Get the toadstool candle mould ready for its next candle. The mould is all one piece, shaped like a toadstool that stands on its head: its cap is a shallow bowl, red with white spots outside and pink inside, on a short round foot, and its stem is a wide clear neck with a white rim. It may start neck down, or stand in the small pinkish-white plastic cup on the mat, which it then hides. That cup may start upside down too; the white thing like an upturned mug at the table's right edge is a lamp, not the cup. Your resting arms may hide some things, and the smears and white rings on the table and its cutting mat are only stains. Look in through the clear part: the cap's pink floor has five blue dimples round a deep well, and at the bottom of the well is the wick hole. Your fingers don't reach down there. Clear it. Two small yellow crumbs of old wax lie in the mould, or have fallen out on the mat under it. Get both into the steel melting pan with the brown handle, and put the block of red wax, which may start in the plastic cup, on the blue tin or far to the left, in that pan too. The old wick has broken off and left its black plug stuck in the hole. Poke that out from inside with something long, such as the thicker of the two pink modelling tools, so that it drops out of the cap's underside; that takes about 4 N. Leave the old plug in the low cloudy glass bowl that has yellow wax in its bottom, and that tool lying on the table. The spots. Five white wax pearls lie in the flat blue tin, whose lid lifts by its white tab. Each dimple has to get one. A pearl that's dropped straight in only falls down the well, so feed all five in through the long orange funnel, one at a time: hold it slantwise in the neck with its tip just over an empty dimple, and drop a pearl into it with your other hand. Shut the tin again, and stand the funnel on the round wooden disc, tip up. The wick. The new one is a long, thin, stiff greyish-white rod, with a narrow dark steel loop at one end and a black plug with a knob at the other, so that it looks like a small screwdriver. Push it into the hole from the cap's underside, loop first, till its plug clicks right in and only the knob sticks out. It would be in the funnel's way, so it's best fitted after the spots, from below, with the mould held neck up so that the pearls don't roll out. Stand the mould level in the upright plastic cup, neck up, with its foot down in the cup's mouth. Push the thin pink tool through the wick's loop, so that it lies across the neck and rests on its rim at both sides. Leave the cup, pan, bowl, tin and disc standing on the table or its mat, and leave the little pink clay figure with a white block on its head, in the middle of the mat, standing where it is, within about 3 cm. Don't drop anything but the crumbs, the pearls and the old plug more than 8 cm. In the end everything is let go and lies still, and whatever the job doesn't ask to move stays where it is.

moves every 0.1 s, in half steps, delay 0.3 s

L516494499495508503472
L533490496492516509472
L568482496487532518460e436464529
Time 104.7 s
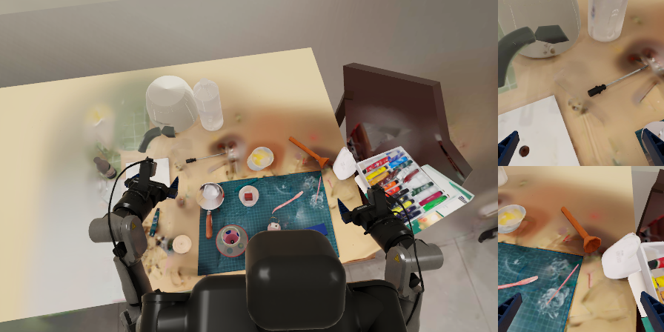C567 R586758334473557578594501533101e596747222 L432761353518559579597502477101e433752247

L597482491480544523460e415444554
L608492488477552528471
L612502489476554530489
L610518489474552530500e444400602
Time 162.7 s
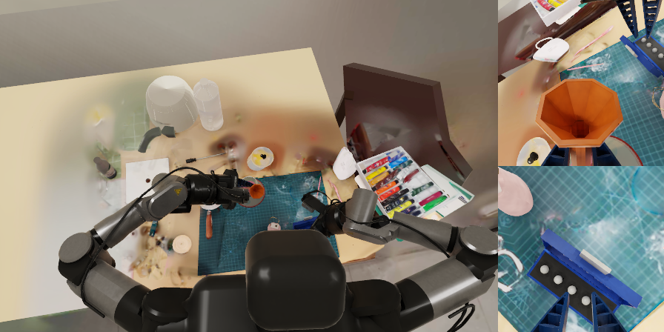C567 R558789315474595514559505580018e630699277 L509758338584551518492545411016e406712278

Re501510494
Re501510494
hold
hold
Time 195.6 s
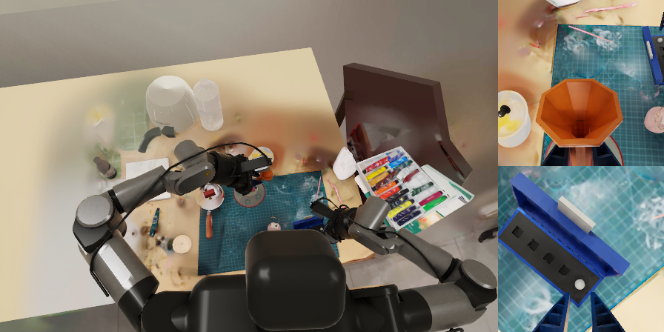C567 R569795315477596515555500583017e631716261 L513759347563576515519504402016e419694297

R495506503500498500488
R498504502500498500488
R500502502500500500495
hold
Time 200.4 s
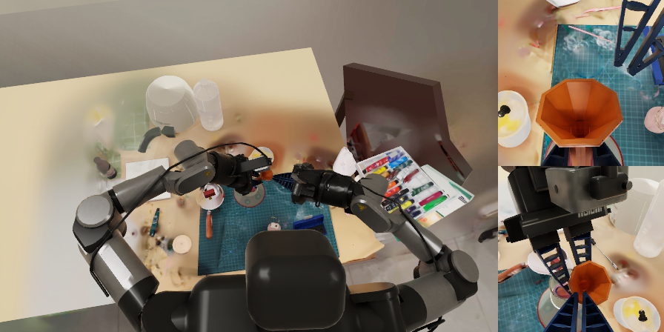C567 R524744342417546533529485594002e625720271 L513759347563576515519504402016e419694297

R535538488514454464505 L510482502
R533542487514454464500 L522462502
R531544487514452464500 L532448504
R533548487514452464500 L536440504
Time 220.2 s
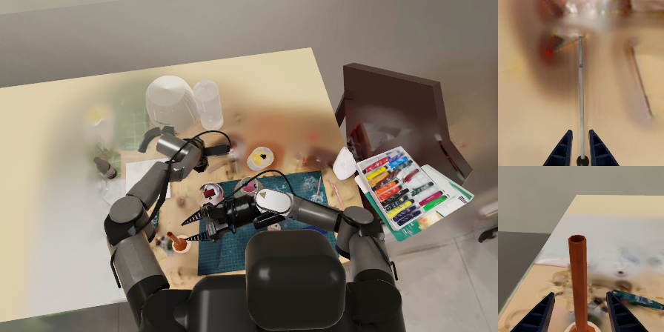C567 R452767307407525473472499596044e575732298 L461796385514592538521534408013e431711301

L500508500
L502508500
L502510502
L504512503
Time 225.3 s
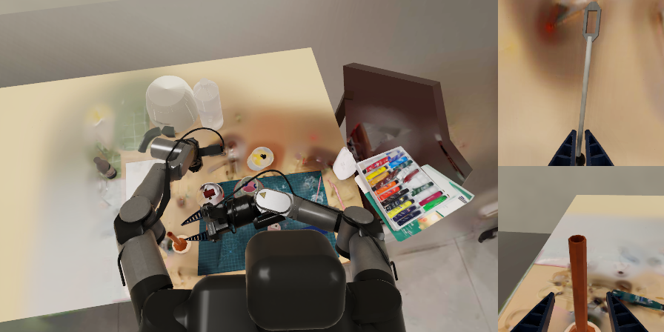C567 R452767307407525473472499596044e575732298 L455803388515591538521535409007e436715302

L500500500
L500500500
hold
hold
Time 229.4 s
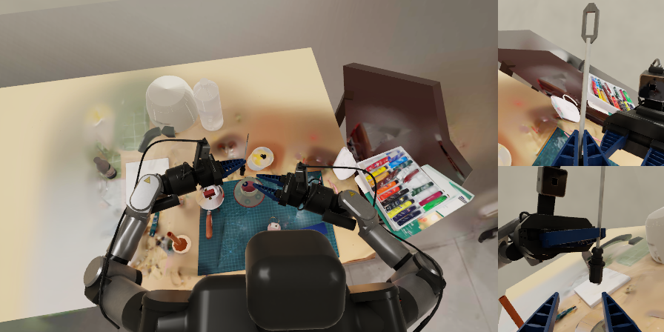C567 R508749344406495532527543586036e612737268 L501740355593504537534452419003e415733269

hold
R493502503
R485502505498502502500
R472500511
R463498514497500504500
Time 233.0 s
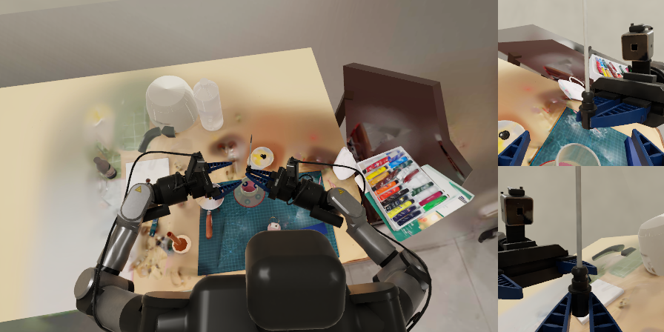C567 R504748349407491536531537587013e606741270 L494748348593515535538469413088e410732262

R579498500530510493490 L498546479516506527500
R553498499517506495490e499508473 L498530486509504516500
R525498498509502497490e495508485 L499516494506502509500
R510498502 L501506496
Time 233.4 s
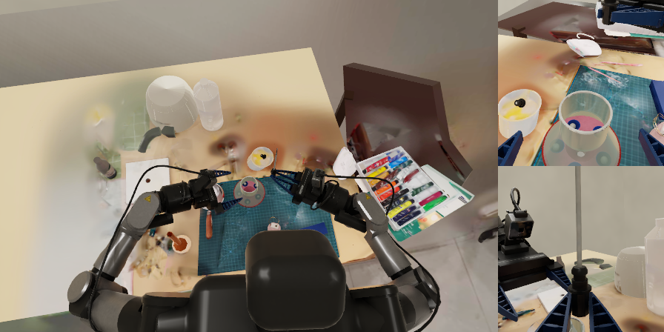C567 R523747348409486538537506592013e610742261 L493763342588534534538495408095e408730259

hold
hold
hold
hold
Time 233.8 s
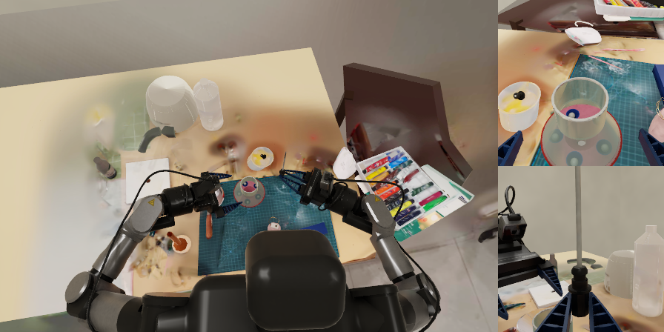C567 R528747348409486539539500592013e610742258 L493765341586537534537501407095e407730258

L506504503
L513506506
L527508511
L534512514
L536514514498500498494
L536514516498498498494
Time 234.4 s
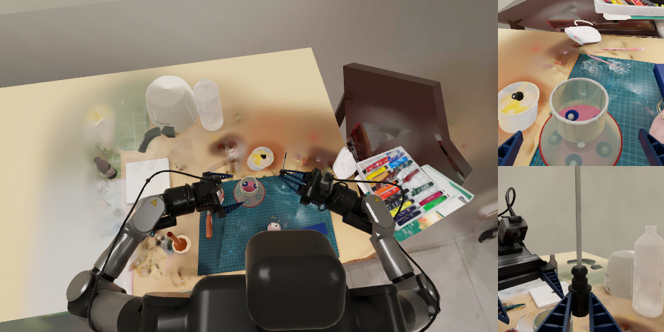C567 R528746348409486539539500592013e610743258 L495767342586538534537501407095e408730259

L532512516500498500491
L529510511502500500494
L519506507500500500495
L511504506
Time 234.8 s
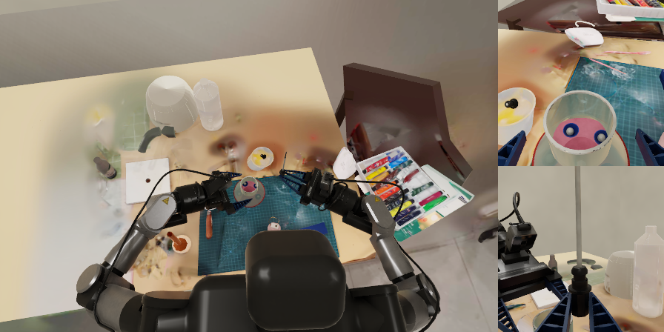C567 R528746348409486539539500592013e610743258 L502770344586538535538500407088e412733263

L505502505502500500460
L504500503502500500460
L502500502500500500460
L502500500500502500460
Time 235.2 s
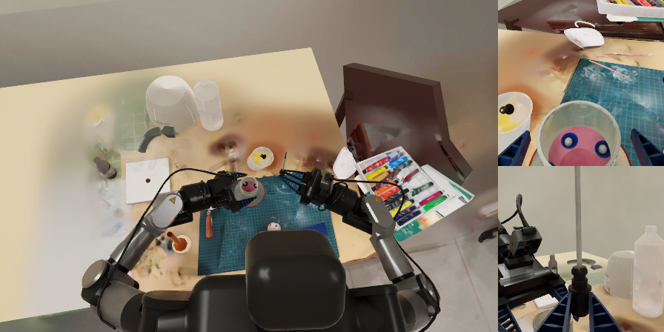C567 R528746348409486539539500592013e610743258 L505771346586538535538500407075e414734265

L502500500500502500460
L500500500500500500460
hold
hold
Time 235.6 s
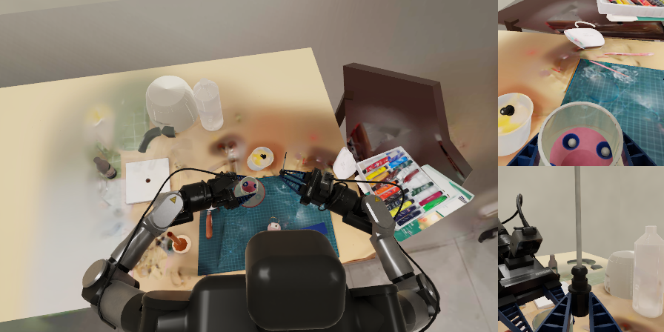C567 R528746348409486539539500592013e610743258 L506771346586538535537500407059e414734266

hold
L500490500
L500482500
L499460504
L497440506
L482424511
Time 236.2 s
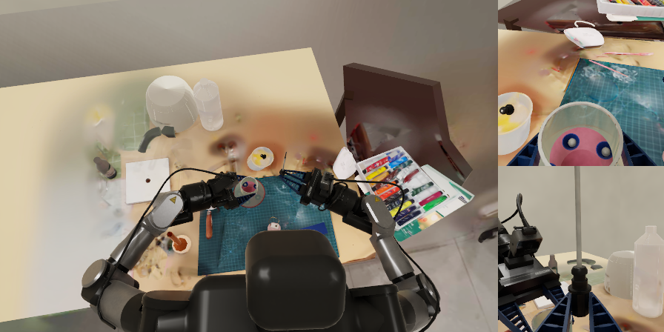C567 R528746348409486539539500592013e610743258 L505770346586538534537500407059e413733266

L467422515
L454418520
L447416523
L447414525e483470505
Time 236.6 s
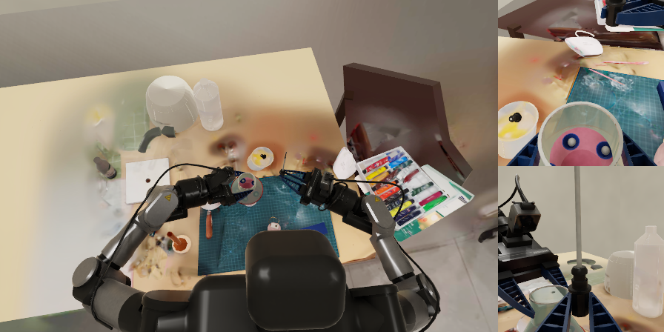C567 R528746348409486539539500592013e610743258 L503760346586538534537499407059e409728267

L447414525e487472506
R492508501 L453410522
R483516503500496500490 L457408523
R465532504500490500490 L466404520
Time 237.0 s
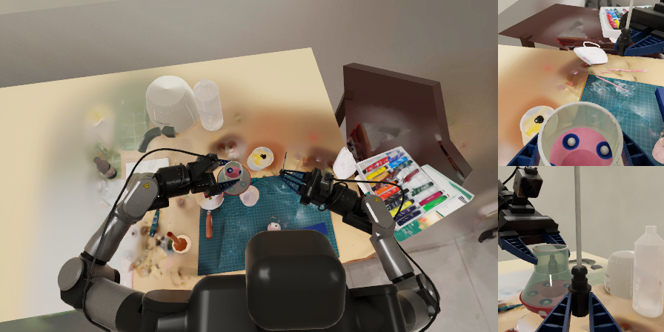C567 R528746348409486539539500592013e609743258 L492744349586539534537500407059e405720268

R454542508500488500490 L472400519
R446548509500488502490 L491398515
R441550510500486502490 L506398513
R442550508500486500490 L533408506e510470534
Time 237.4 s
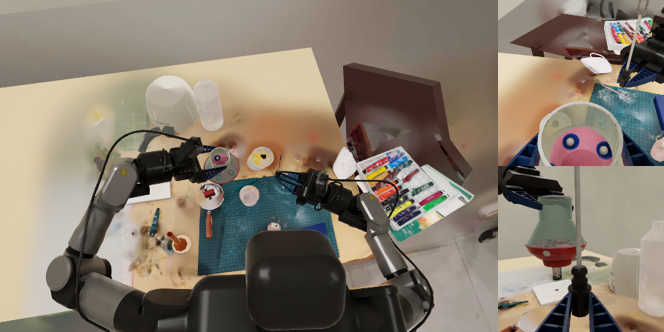C567 R524751348408485535535500594013e605744262 L484726353586539534537499407059e402712271

R446546509500488500490 L553418501e516476537
R460534507500490500490 L575436491
R473520505500494500490 L585452489
R487508506 L590472483
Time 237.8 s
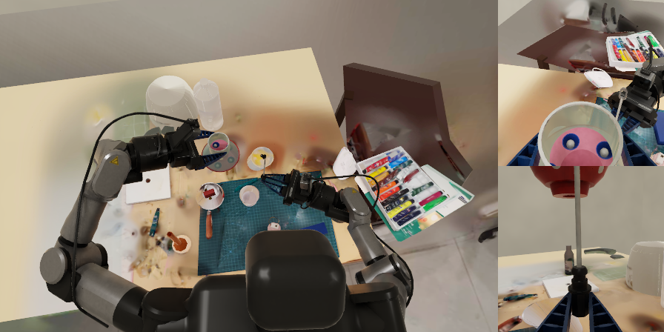C567 R513762350405484526527501596013e595746272 L487709355585539535538499408059e403704276

R494504501 L590480483
L568486485
L546488490
L521490498e512506512
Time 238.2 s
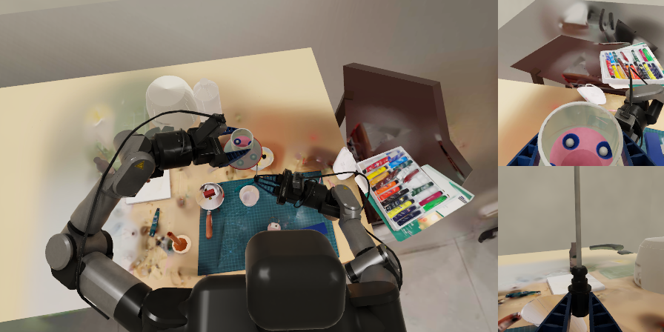C567 R508766351404484523523501597013e589746277 L504701353585538535538499408059e406701283

L509492497e507508507
L502490500
L502492500
L502492500
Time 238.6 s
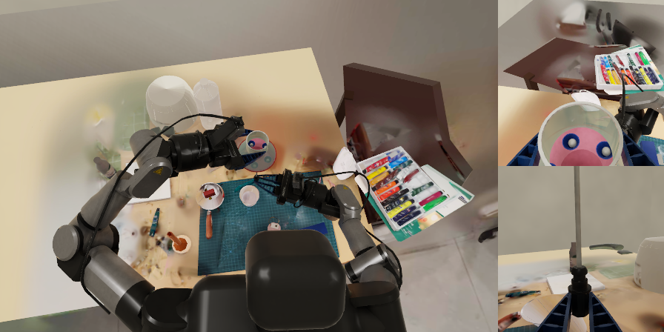C567 R508766351404484523523501597013e588746277 L512701351586539534537500407059e409700287

L502492500
L502492500
L502494500
L502496500
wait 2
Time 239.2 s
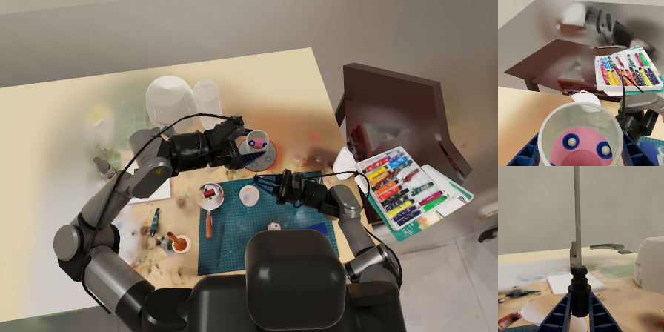C567 R508766351404484523523501597013e588746277 L512700351586538535537500407059e409701287

hold
L500502500
L500506500
L498516498
L498524498502500500490
L498528498
L498530498
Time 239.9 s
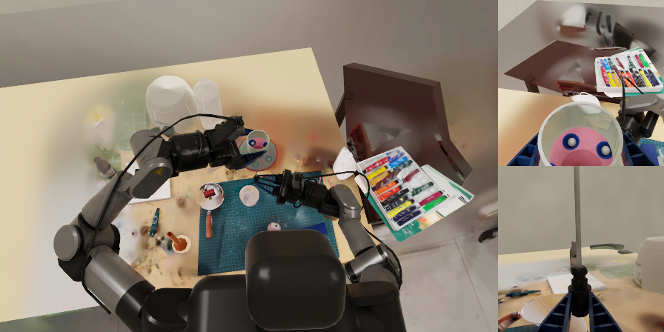C567 R508766351404484523523501597013e588746277 L512701351586538535537500407059e409701287

L498532498
L500532500
L500540500
L500546498
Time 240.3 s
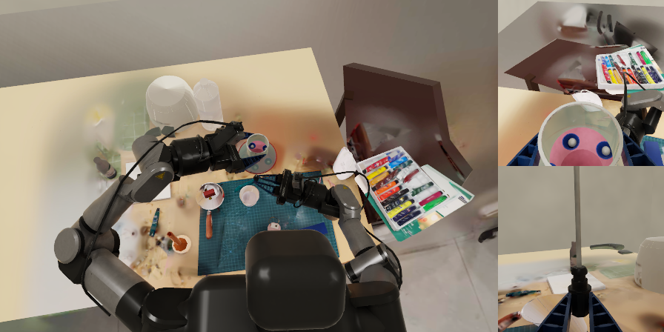C567 R508766351404484523523501597013e588746277 L512705350586537535537502407059e409704285

L498558498
L498564498
L498568498
L500566498e507546483
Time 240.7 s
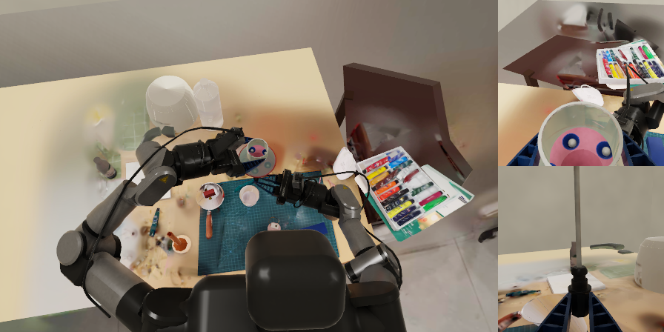C567 R508766351404484523523501597013e588746277 L512713351586537535537502407059e408708283

L500558500e509542483
L498550500
L498534500
L498524498
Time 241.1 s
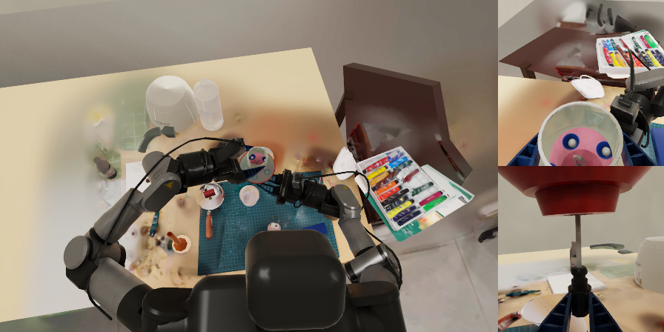C567 R508766351404484523523501597013e588746277 L512725350586537535537502407059e409715280

L498512500
L498508500
L498504500
L500504500
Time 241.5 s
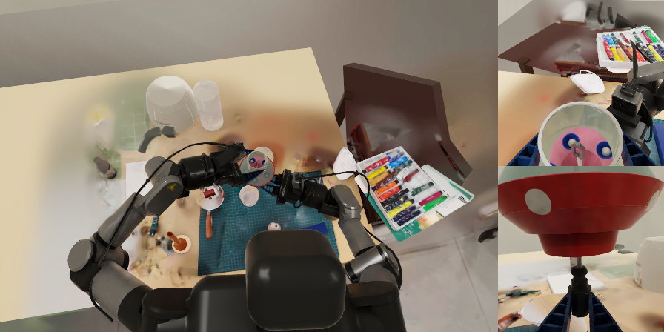C567 R508766351404484523523501597013e588746277 L512731350586537535537502407059e410719279

L500504500
L498504500
L498504500
L500504500
L500504500
L498504500
L498504500
L498504500
L498504500
L498504500
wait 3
L500506500
L500510500
L502510500
L502508500
L500510500
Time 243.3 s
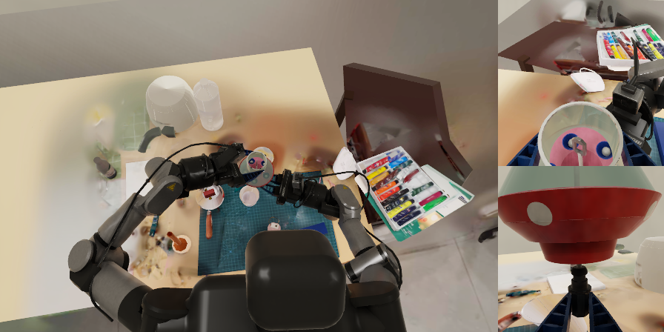C567 R508766351404484523523501597013e588746277 L511732351586538535537501407059e410719278

L500510500
L502510500
L502510500
L502508500
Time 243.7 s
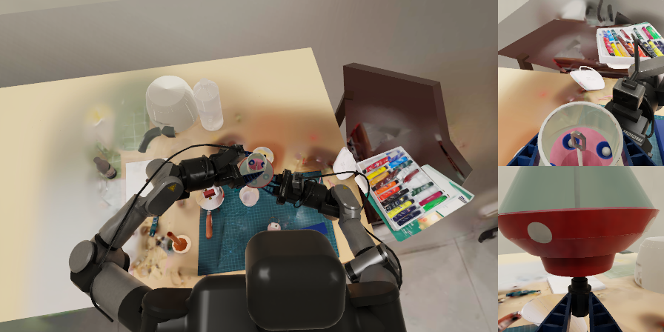C567 R508766351404484523523501597013e588746277 L511734350586538535537501407059e410720278

L502510502
L500512502
L500510500
L500508500
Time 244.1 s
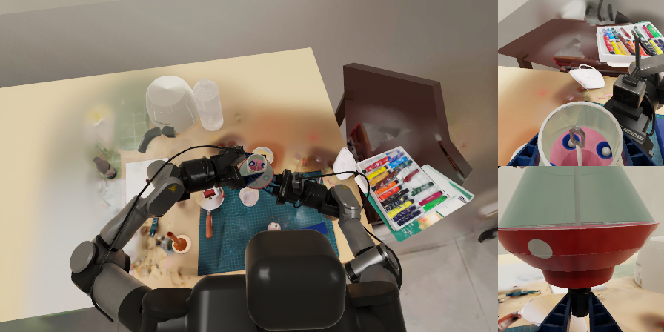C567 R508766351404484523523501597013e588746277 L512736350586537535537501407059e411721277

L502512500
L502512500
L500514500
L500516500
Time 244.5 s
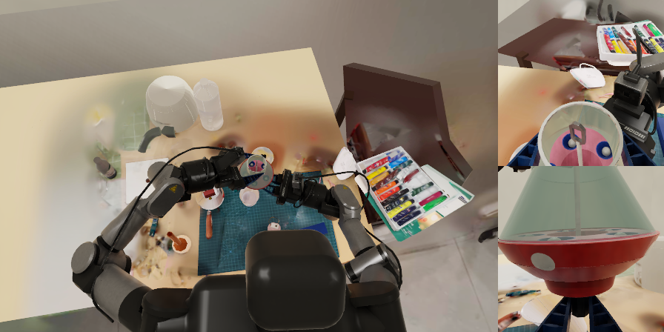C567 R508766351404484523523501597013e588746277 L512738351586537535537502407059e411722277

R500496498 L500516500
R500494498 L500500500500500500490
R498494498 L500500500
R498494498
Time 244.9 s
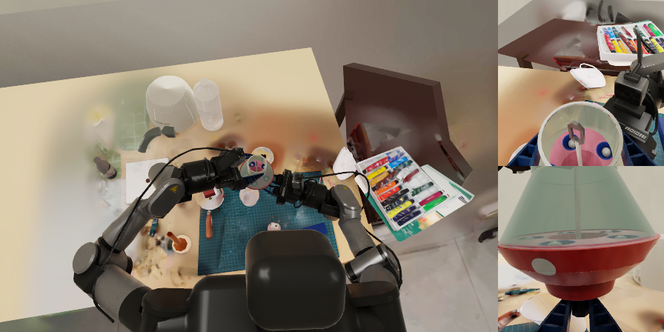C567 R508767351404485524524501597013e588746277 L512738351586536535537502407059e411723277

R498496500
R500496500
R500496500
L498506500
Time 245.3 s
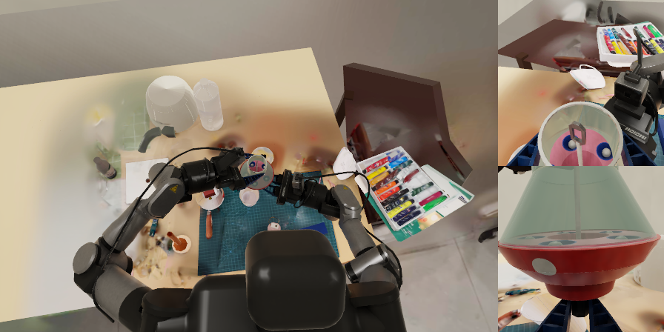C567 R508767351404485523524501597013e589746277 L512738351586536535537501407059e411723277

L496510497
L496512497
R498496500 L494514497
R498496500 L496516497
R500496500 L496518497
R500494500 L496520497
R498494500 L496522497
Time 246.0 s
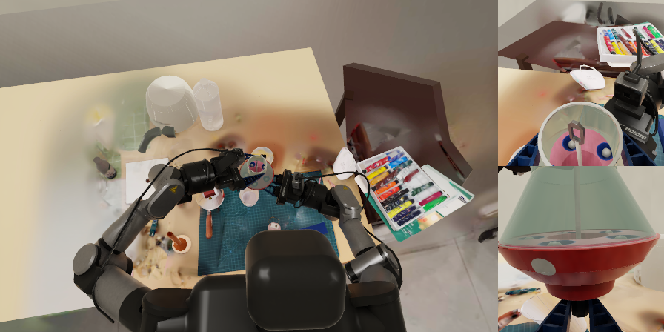C567 R508767351404485523523501597013e589746277 L512738351587535535537502407059e411724276

L496520499
R500496502 L496522499
R498494500 L496524499
R498494500 L496524499
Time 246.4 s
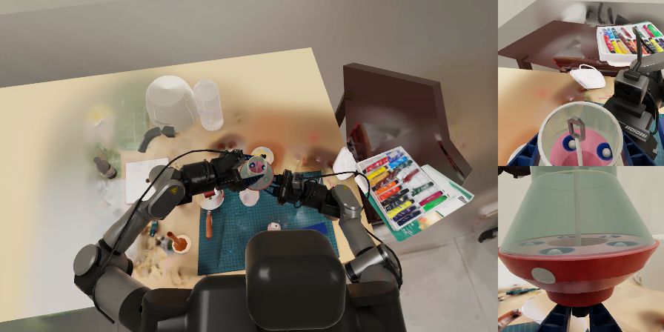C567 R508767351404485523523501597013e589746277 L512740350587535535537502407059e411724276

R498492500 L494522497
R498490500 L494522497
R498490500 L494520497
R498490500 L494520497
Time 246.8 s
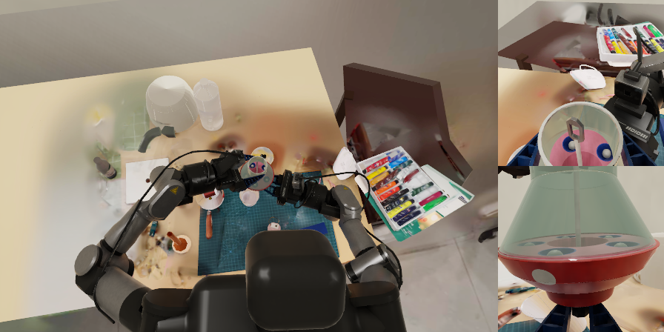C567 R509768351404486524524501597013e589746277 L512740351587534536537502407059e412725275

R498490500 L494520497
R498490500 L494520497
R498490500 L494520497
R498490500 L500500500500500500490
R498490502
R498494502 L498504500
L498508500
L498508498
L498510498
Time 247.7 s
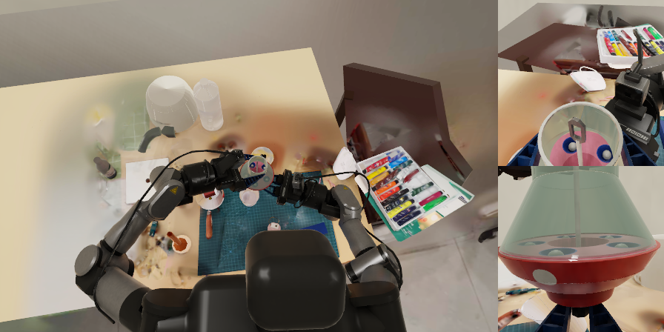C567 R508767351404485523523501597013e589746277 L512739351587534536537502407059e412725275

L498510498
L498510500
L498510498
L498510498
L498510498
L498510498
L498510498
L498510498
L498510498
L498510498
R500500500500500500517 L498510498
R500500500500500500517 L498510498
R502504500500500498512 L498508498
R504508501 L500504498
R504508501 L500504498
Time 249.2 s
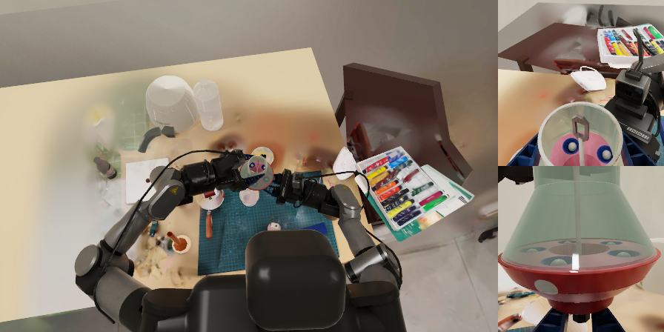C567 R508765351404483523523501597022e588746278 L512740351587534536537502407059e412725275

R504508503 L500504498
R504508503
R514508498
R525508496
R548506492
R565506489
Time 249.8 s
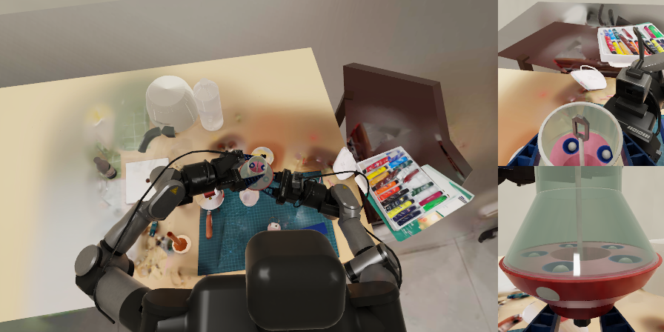C567 R508765350404483522522500597028e589746277 L512740351587534536537502407059e412725275

R573504488
R573504488
R554516491 L499478504
R538522492495502495500 L500460502
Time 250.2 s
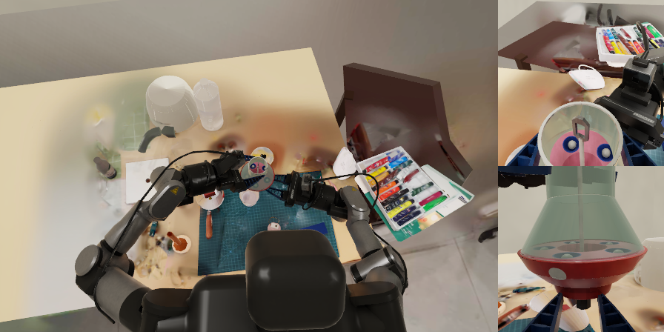C567 R517765348404483522522500598029e593745275 L512741350587535535537502407059e412725275

R521518496497502495500 L498434498
R514518500497502495500 L499414496
R508518499497502495500 L496404497505500497490
R508518501497502495500 L493408495503502494490
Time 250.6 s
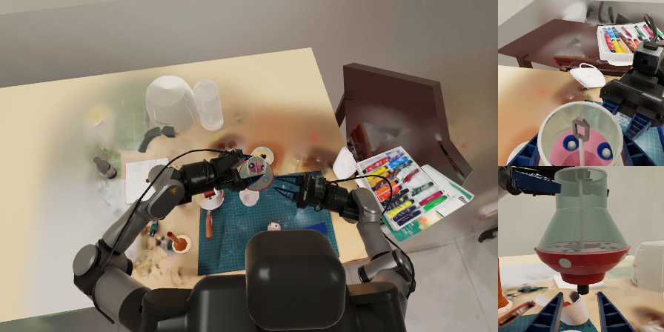C567 R525764346404482521522500598029e597744274 L511738350586536535538501407059e411723276

R508518501 L490448490503502494490e493494495
R508518501 L486482489503500494490
R506516499 L488536488
R506516499 L492566490501500496490
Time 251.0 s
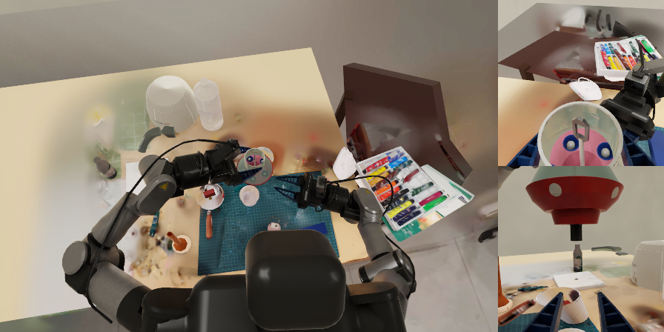C567 R526764346404482522522500598029e598744274 L510722349587534535537501407059e408717277

R506516499e514492500 L494584491
R508518501497502495500e514492500 L495586495
R504522499497500493500 L497584495499500496490e526556466
R506518499 L499584496e530558467
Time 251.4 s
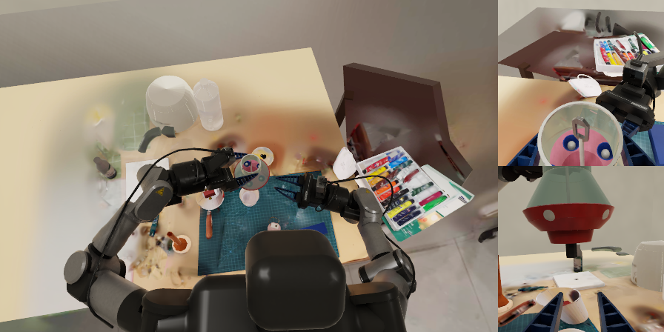C567 R526764346404482522522500597029e598744274 L507731347588532535537502407059e408723272

R506518499 L496580497
R506518499 L498578498
R506518499 L500568498
R506518499 L502560498
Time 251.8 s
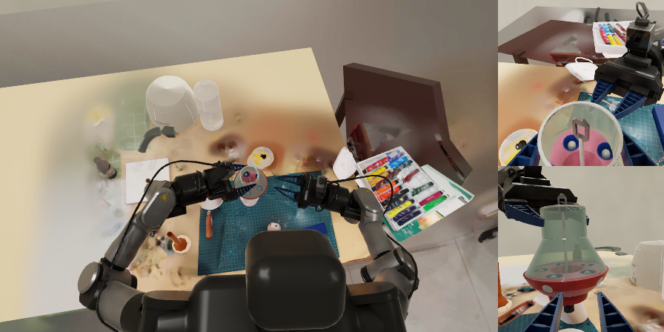C567 R526764346404482522522500598029e599743274 L506750346588531535536501407059e413733265

R506518499 L502538500
R506518499 L504522501
R506518499497502495500 L504506503
R504514499 L504498499
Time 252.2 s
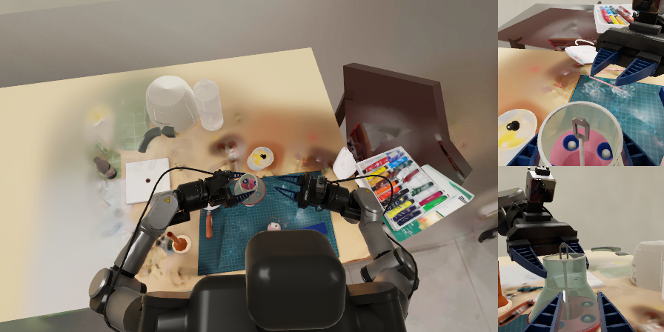C567 R526764346404482522522500598029e599743274 L505765346588531535537501407059e417739262

R502508498 L504492501
R502508500 L504492501
R502508500 L504492501
R502506498 L504492501
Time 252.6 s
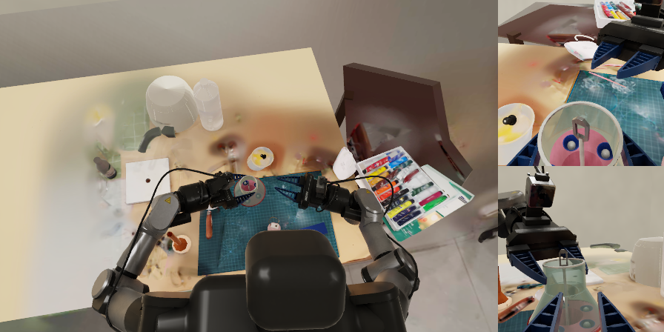C567 R526765346404483522523500597029e599743274 L505767346588531535537500407059e418740261

R502506498 L504492501
R502506500 L504492501
R502506500 L504492501
R502506500 L502494502
R502506500
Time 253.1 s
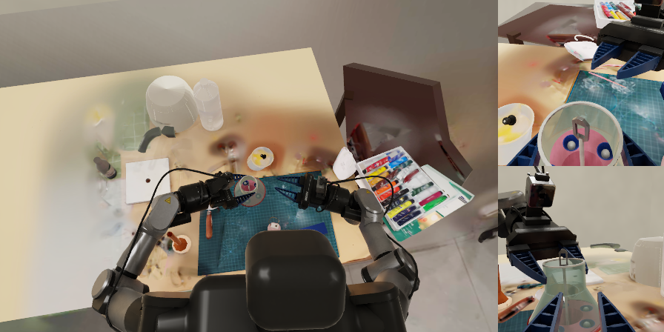C567 R526765346404484522523501597029e599743274 L505767345588531535537500407059e418740261

R502506500
R502506498
R502506498
R502506500
R500504500
R500504500
R500504500
R500504498
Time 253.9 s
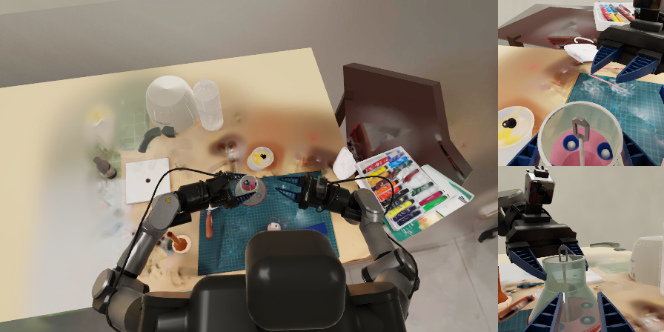C567 R526765346404484523523501597029e599743274 L506766346589531535537500407059e419740262

R500504498
R500504500
R502504500
R502504500
R502504500
R500504500
R500504500 L500506500
R500504500 L500510500
R500504500 L500512500
R502504498 L500512498500498500490
L500514498
L499516496501500504490
L499518496
